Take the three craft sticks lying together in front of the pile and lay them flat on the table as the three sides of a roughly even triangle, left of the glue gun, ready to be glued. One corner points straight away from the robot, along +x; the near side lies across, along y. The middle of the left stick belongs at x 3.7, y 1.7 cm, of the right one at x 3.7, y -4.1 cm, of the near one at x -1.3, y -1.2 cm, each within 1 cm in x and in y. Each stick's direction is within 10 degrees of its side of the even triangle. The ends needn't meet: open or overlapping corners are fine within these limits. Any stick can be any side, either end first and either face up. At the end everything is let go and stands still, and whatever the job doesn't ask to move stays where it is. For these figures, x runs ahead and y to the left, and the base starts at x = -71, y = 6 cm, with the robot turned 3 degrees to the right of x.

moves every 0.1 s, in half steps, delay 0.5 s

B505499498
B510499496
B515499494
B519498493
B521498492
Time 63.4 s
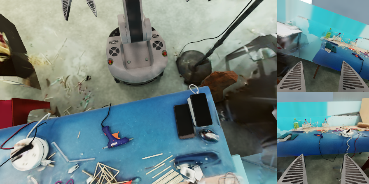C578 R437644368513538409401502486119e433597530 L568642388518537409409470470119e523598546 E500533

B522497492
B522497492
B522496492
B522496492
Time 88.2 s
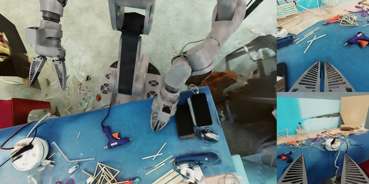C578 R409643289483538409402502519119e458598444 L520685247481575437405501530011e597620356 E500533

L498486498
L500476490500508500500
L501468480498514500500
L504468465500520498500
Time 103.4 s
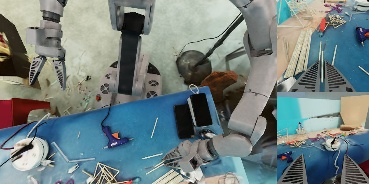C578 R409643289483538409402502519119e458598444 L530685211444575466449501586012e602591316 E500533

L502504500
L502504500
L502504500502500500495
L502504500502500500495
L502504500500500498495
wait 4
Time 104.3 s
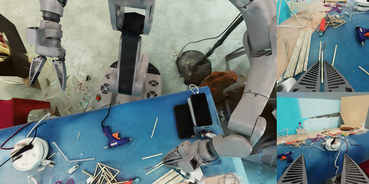C578 R409643289483538409402502519119e458598444 L530686211444575466449500586004e602591316 E500533

L500496502
L500488502
L500476500
L497464496
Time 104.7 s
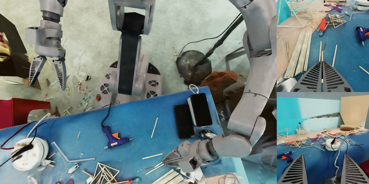C578 R409643289483538409402502519119e458598444 L530686211444575466449501586000e602591316 E500533

L495474497
L495484495
L493488497
L493490497
L493490497
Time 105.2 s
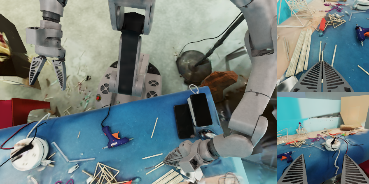C578 R409643289483538409402502519119e458598444 L530684211445576466449501586000e602590316 E500533

L495490497
L495492497
L497494496
L498496498
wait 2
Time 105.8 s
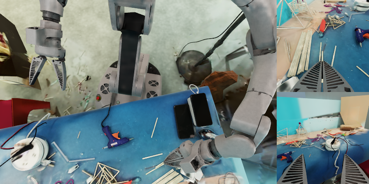C578 R409643289483538409402502519119e458598444 L530682211445576466449501586000e603589317 E500533

hold
hold
L492494515500504500500
L485488533500510500500
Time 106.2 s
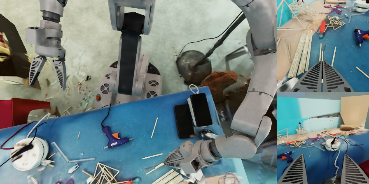C578 R409643289483538409402502519119e458598444 L530681211444576466449501586000e603588317 E500533

L481488554502512500500
L479486566502512500500
L482492562502510500500
L484498563502510498500
L479496566500510498500e516496534
L478498564500510498500e513502532
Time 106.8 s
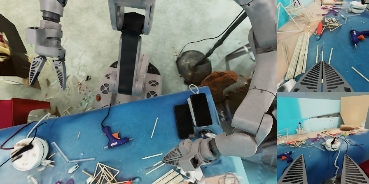C578 R409643289483538409402502519119e458598444 L527679215442575468453501588000e604587318 E500533

L481516578506510497500
L479512579504512497500
L481508568502510498500
L479514570502510500500e507514531
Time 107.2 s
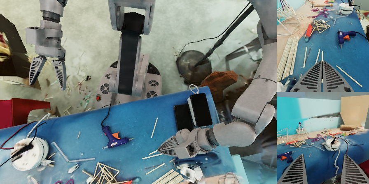C578 R409643289483538409402502519119e458598444 L522674226440575472460501591000e607583323 E500533

L478516573502510500500e506528536
L477528579506510499500
L481534566504512497500
L488534549502512498500e499526516
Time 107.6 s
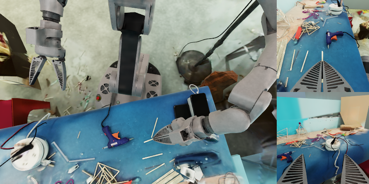C578 R409643289483538409402502519119e458598444 L517673239438575477467501594000e610581329 E500533

L490528538502510500500e498534514
L491516522
L496518511
L499522506
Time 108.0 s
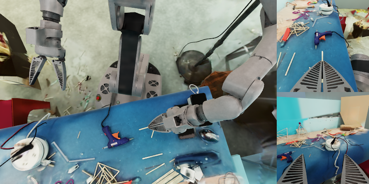C578 R409643289483538409402502519119e458598444 L512674252436575482473501596000e611583334 E500533

L499526506
L503522504e496524511
L504516501e496524511
L502514502
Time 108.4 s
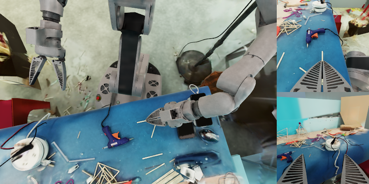C578 R409643289483538409402502519119e458598444 L510679258436575486479500598000e611587337 E500533

L504516499
L506518499
L504512497
L504512497
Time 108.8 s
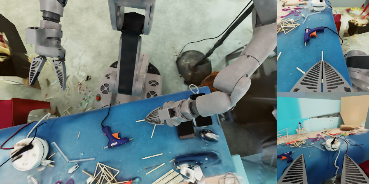C578 R409643289483538409402502519119e458598444 L509682259435575486479500598000e611590337 E500533

L504512497
L505510495
L505506495
L505504495
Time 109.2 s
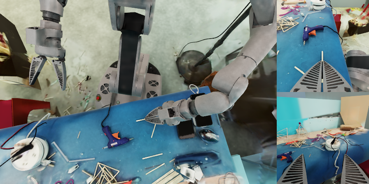C578 R409643289483538409402502519119e458598444 L509684260435575487479499598000e610592338 E500533

L503504495
L503504495
L504504497
L504502497
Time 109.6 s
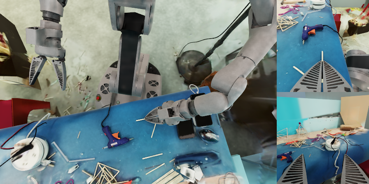C578 R409643289483538409402502519119e458598444 L509685260435575487479499598000e610592338 E500533

hold
L502502500500500498512
L502502500500500498512
L500500500500500500508
hold
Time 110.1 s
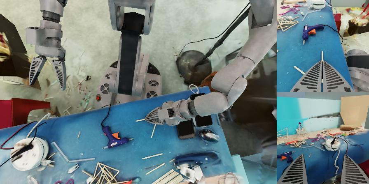C578 R409643289483538409402502519119e458598444 L510685260436575486479500598000e610592338 E500533

hold
hold
L500492498
L499482494
L501476480500496500500
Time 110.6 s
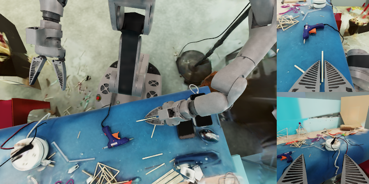C578 R409643289483538409402502519119e458598444 L510685259436576486479500598011e610592338 E500533

L501472467502492498500
L504470449502490498500
L503472435502488498500
L504482453502492498500
L502482449502494498500
L506488438502492498500
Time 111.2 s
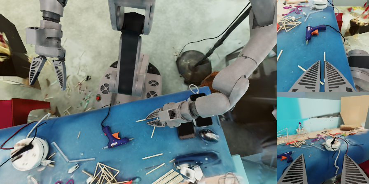C578 R409643289483538409402502519119e458598444 L511683257437576485477500597011e610592337 E500533

L510482425500490498500
L508486428500492498500
L508490424500492498500
L509488417500492498500
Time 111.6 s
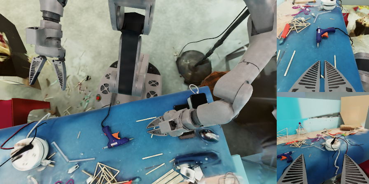C578 R409643289483538409402502519119e458598444 L512679247440578482471499596011e607592330 E500533

L505488446
L503490445500494500500
L508502438502492500500
L508498426500490500500
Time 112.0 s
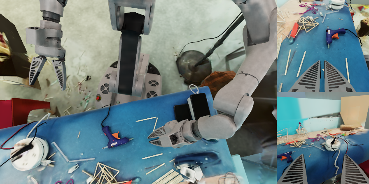C578 R409643289483538409402502519119e458598444 L513678234443579479466500594011e604593323 E500533

L502494449
L499498458500496498500
L503506459502494498500
L503502457502492500500
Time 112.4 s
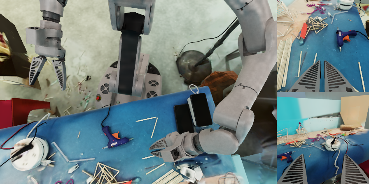C578 R409643289483538409402502519119e458598444 L516678221445580477461500592011e599594315 E500533

L501502469
L500504478502496498500
L501504480
L501504482500496500500
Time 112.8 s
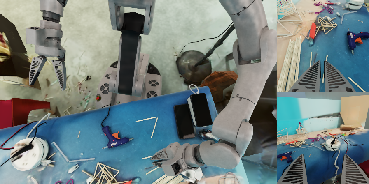C578 R409643289483538409402502519119e458598444 L516679212447581475457501590011e595595309 E500533

L502504486e489510494
L500506488500498500500
L498508498
L497506496
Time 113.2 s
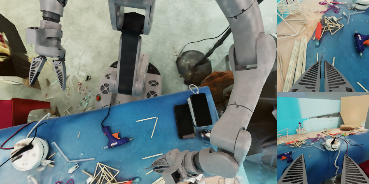C578 R409643289483538409402502519119e458598444 L517680206449582473454500589011e592595305 E500533

L499506492
L499506492
L499504496
hold
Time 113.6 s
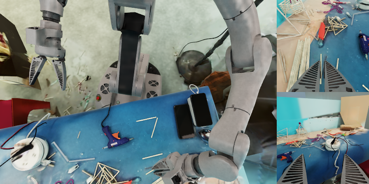C578 R409643289483538409402502519119e458598444 L518681203450582472452501588011e590596304 E500533

hold
hold
L500508502
L502512502
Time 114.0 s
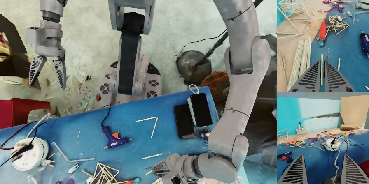C578 R409643289483538409402502519119e458598444 L518682202450582472452501588011e589596303 E500533

L502512502
L502514502
L502516502
L502514502
L502512502
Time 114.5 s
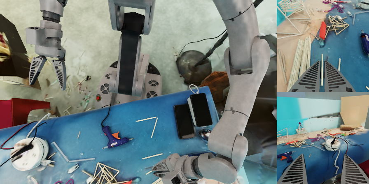C578 R409643289483538409402502519119e458598444 L518682202450582472452501588011e588596303 E500533

L502512502
L502510502
L502510502
L502508500
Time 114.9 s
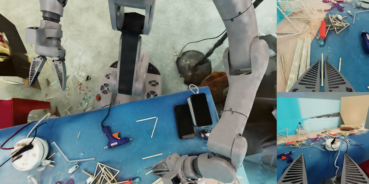C578 R409643289483538409402502519119e458598444 L518684202449582472453500588011e588596303 E500533

L502508502
L502506500
L500504500
hold
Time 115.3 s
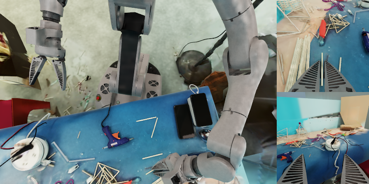C578 R409643289483538409402502519119e458598444 L518685202449582472453500588011e588597303 E500533

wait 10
L502504500
L502506500
L502506500502500498495
L502506500502500498495
L502504502500500500495
L502502502
hold
hold
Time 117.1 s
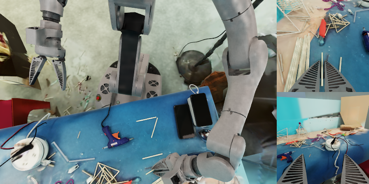C578 R409643289483538409402502519119e458598444 L518686202449582473453500588009e588597303 E500533

hold
L500494502
L500486502
L500476500
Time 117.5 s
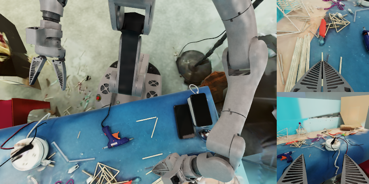C578 R409643289483538409402502519119e458598444 L518686202450582473453501588000e588597303 E500533

L498468500
L496474499
L494486499
L494492501
L494494501
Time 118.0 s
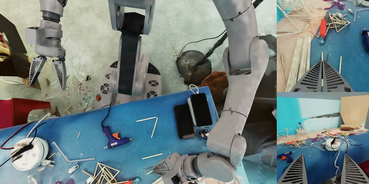C578 R409643289483538409402502519119e458598444 L519685202450582472453501588000e588596303 E500533

L496494501
L496494501
L496496501
L498498500
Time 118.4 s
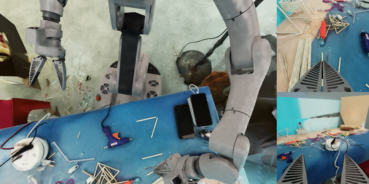C578 R409643289483538409402502519119e458598444 L519682202450582472453501588000e589595303 E500533

L498498498
hold
hold
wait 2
L498498511502512500500
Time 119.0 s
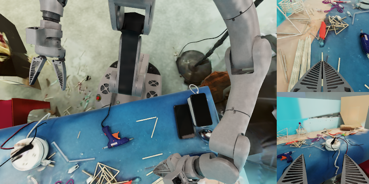C578 R409643289483538409402502519119e458598444 L518681202450582473453501588000e589595303 E500533

L495494521502526500500
L496484525498534498500
L493478534496538499500
L491480542496540499500
L491482544498540498500e501462484
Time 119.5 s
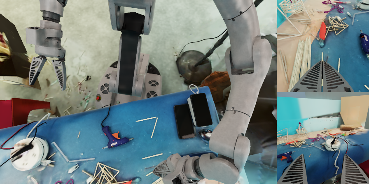C578 R409643289483538409402502519119e458598444 L517681203449582474454500589000e589595302 E500533

L491484544498540498500e496460478
L492474536496540501500
L487480543496540501500
L486488547498540498500
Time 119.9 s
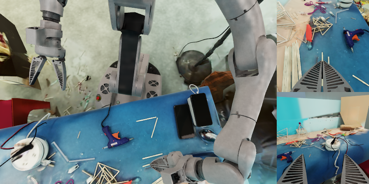C578 R409643289483538409402502519119e458598444 L514678212443582490481499598000e589590299 E500533

L488490547498542498500e480438463
L489476532494540501500
L486472525492538503500
L483482533494540503500
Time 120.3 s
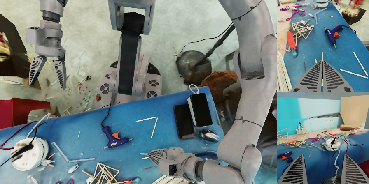C578 R409643289483538409402502519119e458598444 L511675223443582507510499599000e587583295 E500533

L481488534494542503500
L479492530494542503500
L484490511494524501500
L487496504494526501500
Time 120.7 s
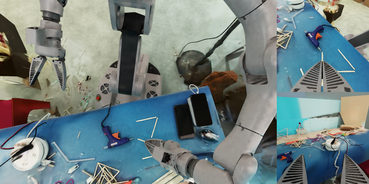C578 R409643289483538409402502519119e458598444 L509677235447582522535498593000e582576290 E500533

L491514518498534502500
L486502502496526503500
L483498485492512501500
L491512497
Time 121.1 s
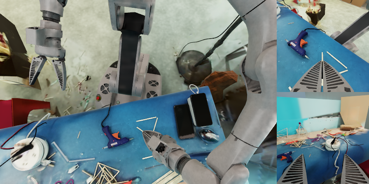C578 R409643289483538409402502519119e458598444 L506677244454582535559499581000e571569282 E500533

L499522504
L501524508
L503516506
L503514504e481504497
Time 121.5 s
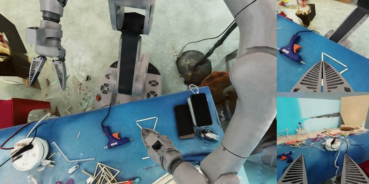C578 R409643289483538409402502519119e458598444 L504679246460582541572500570000e557567278 E500533

L502516502e475506496
L495506493
L495506495
L498508498
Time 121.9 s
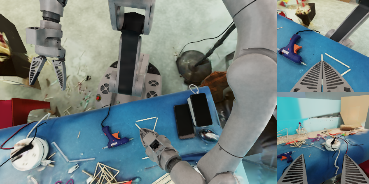C578 R409643289483538409402502519119e458598444 L503681247460582541571500570000e555568277 E500533

L498510500
L498508500
L498504502
hold
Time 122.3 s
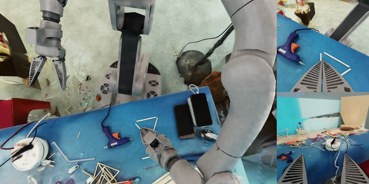C578 R409643289483538409402502519119e458598444 L504684247460582541572500570000e553569277 E500533

Le492502499
Le492502499
L495498495
L497500496
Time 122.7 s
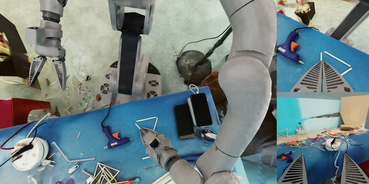C578 R409643289483538409402502519119e458598444 L504685247460582541572500570000e552570277 E500533

L504504501
L504504501
hold
hold
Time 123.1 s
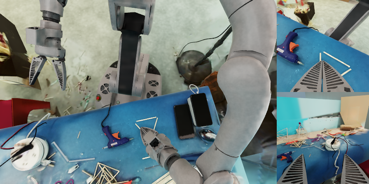C578 R409643289483538409402502519119e458598444 L503685247460582541572501570000e551570277 E500533

L498500500500500500512
L500500500500500500512
L498498500500500500509
hold
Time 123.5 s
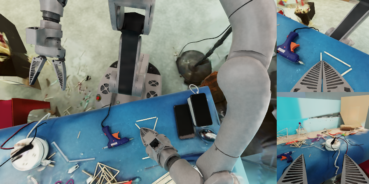C578 R409643289483538409402502519119e458598444 L504685247460582541572500569000e551570277 E500533

hold
hold
hold
L502490500
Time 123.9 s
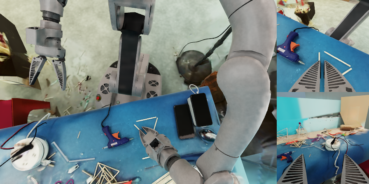C578 R409643289483538409402502519119e458598444 L504685247460582541572500569010e551570277 E500533

L502478500
L507460495500500500540
L515448493500500500540
L531434491500500500531
L540424487500500500513
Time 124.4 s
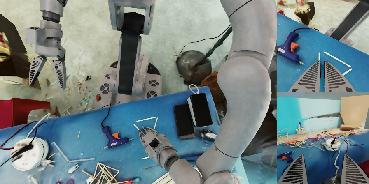C578 R409643289483538409402502519119e458598444 L504685248460582541572500569011e552569277 E500533

L542430485500500500506
L540444485
L527452481
L519458481
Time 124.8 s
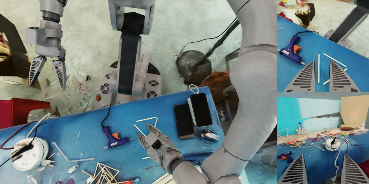C578 R409643289483538409402502519119e458598444 L506677247460582541572500569050e555563277 E500533

L508476488
L499488494
L498494498e504494501
L500496498e512494502
